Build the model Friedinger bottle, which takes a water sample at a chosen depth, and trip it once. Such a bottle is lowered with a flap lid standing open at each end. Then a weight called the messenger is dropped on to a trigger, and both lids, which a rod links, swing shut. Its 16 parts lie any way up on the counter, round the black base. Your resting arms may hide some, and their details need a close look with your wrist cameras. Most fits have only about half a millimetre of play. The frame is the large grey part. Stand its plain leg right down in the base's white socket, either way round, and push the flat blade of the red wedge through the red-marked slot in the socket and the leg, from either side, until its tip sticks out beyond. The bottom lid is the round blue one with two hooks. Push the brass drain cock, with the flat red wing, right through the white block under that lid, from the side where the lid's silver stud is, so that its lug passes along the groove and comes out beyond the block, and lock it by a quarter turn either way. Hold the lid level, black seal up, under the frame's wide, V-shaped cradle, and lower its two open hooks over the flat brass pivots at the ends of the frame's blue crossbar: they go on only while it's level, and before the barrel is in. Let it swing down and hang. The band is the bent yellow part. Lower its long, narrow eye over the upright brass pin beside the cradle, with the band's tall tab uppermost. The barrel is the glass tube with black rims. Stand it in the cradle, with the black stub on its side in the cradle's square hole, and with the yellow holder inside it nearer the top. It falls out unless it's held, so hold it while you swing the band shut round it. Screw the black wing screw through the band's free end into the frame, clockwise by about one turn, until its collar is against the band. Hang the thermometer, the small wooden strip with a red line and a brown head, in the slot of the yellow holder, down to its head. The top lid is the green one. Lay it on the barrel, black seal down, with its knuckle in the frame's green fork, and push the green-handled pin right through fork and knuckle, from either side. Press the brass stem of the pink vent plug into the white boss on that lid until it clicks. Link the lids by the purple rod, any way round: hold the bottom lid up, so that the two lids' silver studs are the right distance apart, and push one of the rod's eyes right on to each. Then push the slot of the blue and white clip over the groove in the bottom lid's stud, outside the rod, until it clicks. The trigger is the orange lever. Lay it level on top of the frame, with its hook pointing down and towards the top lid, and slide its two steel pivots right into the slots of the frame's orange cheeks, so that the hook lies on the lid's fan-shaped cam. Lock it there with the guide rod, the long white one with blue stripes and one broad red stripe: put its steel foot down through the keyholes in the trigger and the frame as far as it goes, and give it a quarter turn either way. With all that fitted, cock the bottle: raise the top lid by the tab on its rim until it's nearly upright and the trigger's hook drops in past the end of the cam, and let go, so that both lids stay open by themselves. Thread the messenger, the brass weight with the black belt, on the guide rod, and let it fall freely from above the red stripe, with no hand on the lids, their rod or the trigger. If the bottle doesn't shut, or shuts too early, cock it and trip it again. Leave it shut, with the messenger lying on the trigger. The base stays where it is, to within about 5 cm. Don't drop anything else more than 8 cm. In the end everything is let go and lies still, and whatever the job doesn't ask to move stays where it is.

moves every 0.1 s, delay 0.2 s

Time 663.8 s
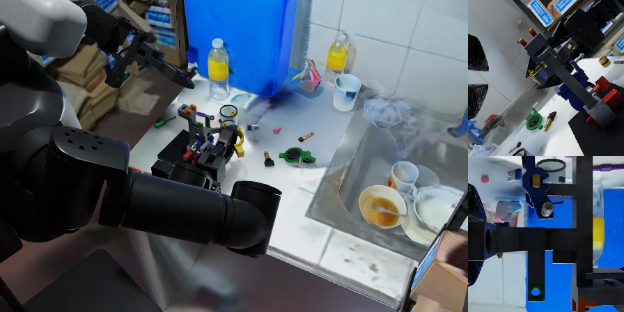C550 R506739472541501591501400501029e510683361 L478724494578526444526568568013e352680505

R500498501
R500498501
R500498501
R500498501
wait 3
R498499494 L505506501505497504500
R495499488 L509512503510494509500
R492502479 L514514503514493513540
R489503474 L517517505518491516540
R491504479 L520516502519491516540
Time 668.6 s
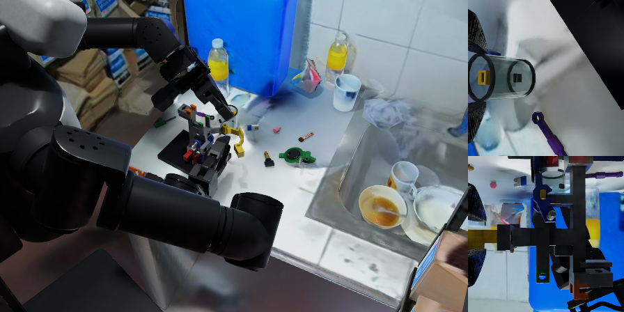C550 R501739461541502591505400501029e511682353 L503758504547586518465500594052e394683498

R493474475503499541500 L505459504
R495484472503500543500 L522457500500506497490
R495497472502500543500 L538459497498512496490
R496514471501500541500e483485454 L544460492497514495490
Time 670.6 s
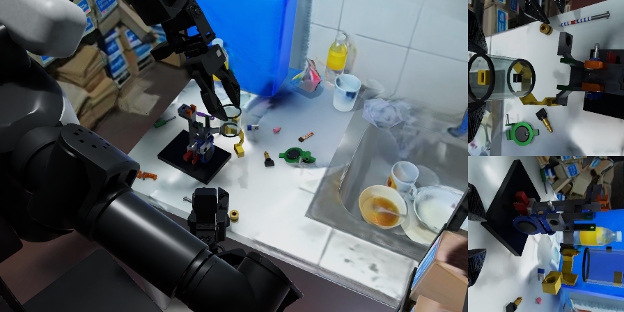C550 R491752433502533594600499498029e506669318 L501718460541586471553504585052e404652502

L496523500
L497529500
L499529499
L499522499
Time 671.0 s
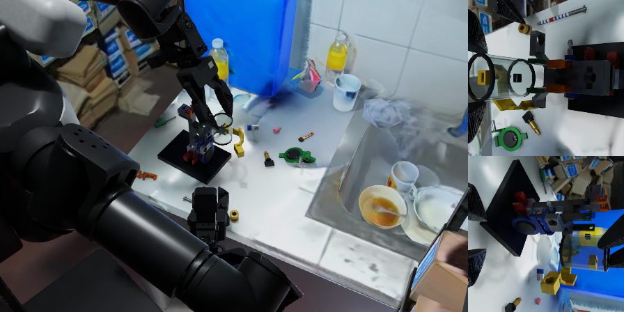C550 R491752434502533594600499498029e506669318 L499725460541587471556501583052e401655504

L500514500
L502505501
hold
L502498501
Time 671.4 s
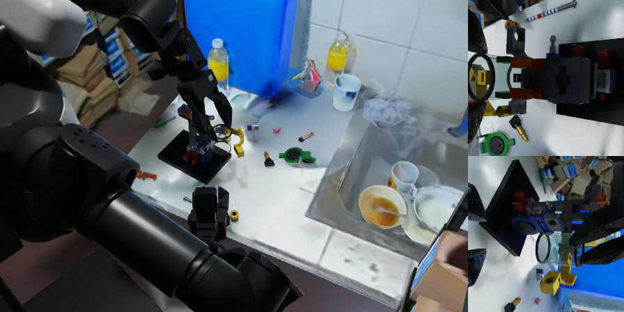C550 R491752434502533594600499498029e506669318 L498734460540587471556502583052e400659503

L502498501
L501498500
L501498500
L501498500
L501498501
L501498501
L501498500
L501498500
L501498500
L501498501
L498498501501502499490
L494498502501503498490
L494499503
L496500503
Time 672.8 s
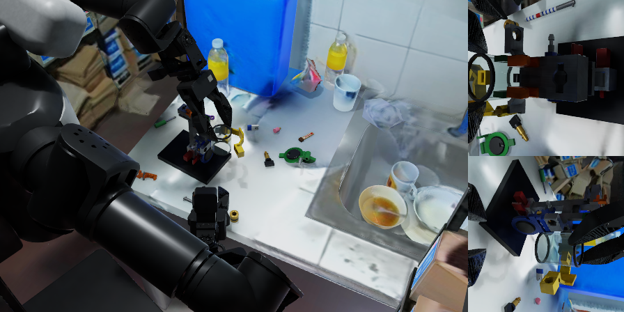C550 R491752434502533594600499498029e506669318 L497734460541586471558500582052e399659504

L497499502
L497499503
L497499503
L498499502
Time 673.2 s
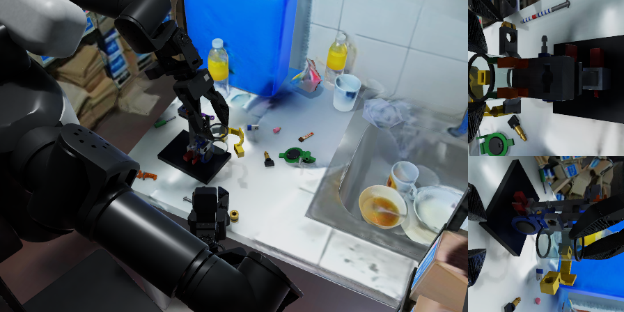C550 R491752434502533594600499498029e506669318 L495734461541586471558500582052e397659505

hold
hold
hold
hold
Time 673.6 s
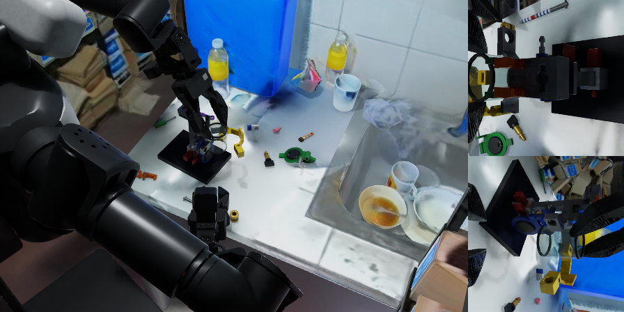C550 R491752434502533594600499498029e506669318 L495734461541586471558500582052e396659505

R501487501505496491470
R502473502509492482470
R511463507512489474479
R516456512514486468500
R527462522515486467500
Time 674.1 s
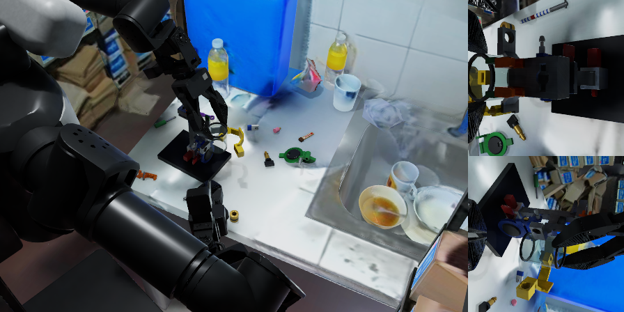C550 R490742435497523597597476509000e507668318 L495734461541586471558500582052e396659505

R535471530515487469500
R539477536514487469500
R540478537514487469500e511514534
R539482536514488469500e509517541
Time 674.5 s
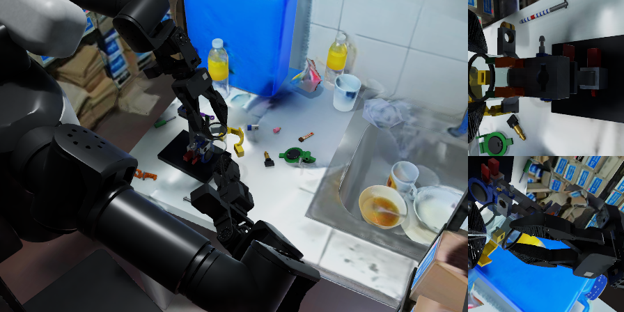C550 R501729446482506598572433518000e510668325 L495734461541586471558500582052e396659505

R537487534514488469500
R526507524514487468500
R517511513510493480500
R509522507508492481500
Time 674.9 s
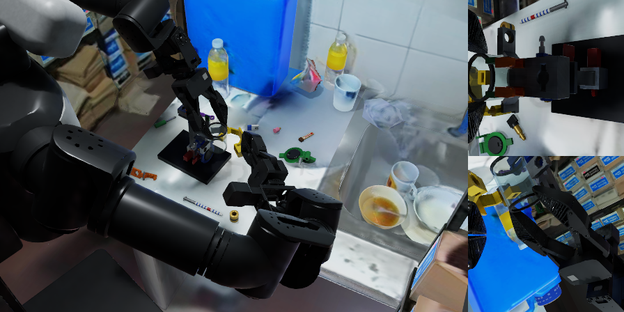C550 R514725458463499593529405510000e513674343 L495734461541586471558500582052e396659505

R506518504507493484500
R504514506505495488500
R504518502505494487500
R501514501503496492500
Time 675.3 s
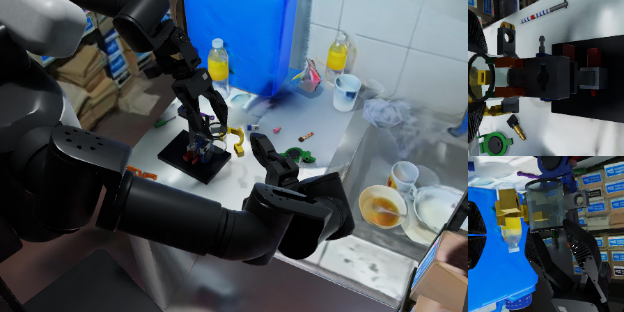C550 R516731460454499589507400502000e513678356 L495734461541586471558500582052e396659505

R500505501
R501501498
R500502498
R500502498
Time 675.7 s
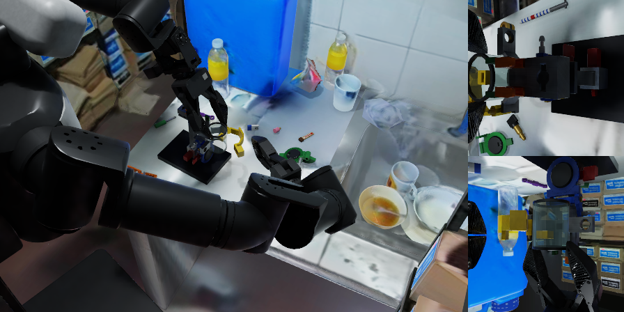C550 R516734461451500587500400500000e513679361 L495734461541586471558500582052e396659505

R500502499
R501502498
R501502498
R499502499
R499502499
R499502499
R499501499
R499502499
R499502499
R500501498
R500501498
R496502503
R493502507
R489501512
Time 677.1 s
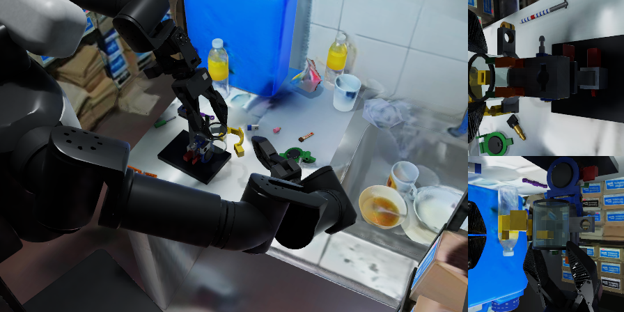C550 R516734461451500587500400500000e513679361 L495734461541586471558500582052e396659505

R486501515
R485501505
R486501494
R489502486
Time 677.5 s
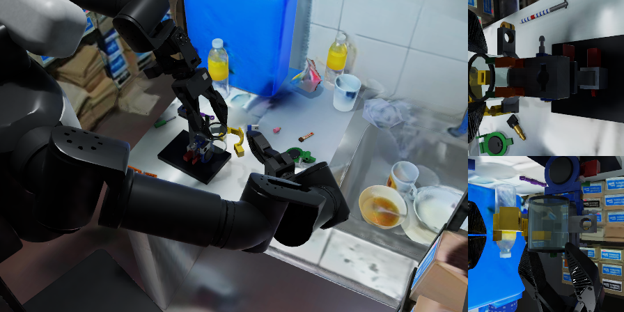C550 R511734466451500587499400499000e513679360 L495734461541586471558500582052e396659505

R489501486
R488502488
R487502489
R485501490
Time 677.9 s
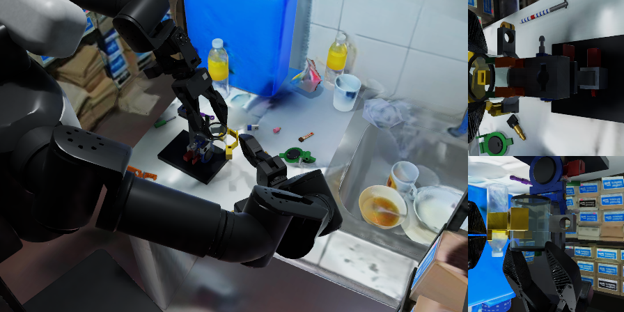C550 R508734462451500587499400500000e513679354 L495734461541586471558500582052e396659505

R485501492
R487501495
R490502496
R494502497
